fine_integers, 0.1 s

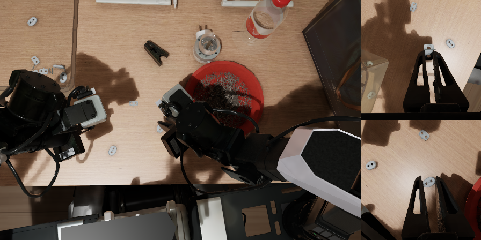R 229 -63 71, 39 49 -78, 55 -80 -23, 13. L 237 81 137, 13 -50 -86, -97 -24 0, 8. Camera 149 -19 850, 10 -9 -99, -14 -99 8
22863,-6301,7059,-25462,-6757,-7520,1320,23674,8057,13671,21612,-16961,6041,834

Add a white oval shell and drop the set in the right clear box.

22207,-5686,6456,-26720,-5387,-7591,1866,24177,10271,14246,21358,-17217,5980,324
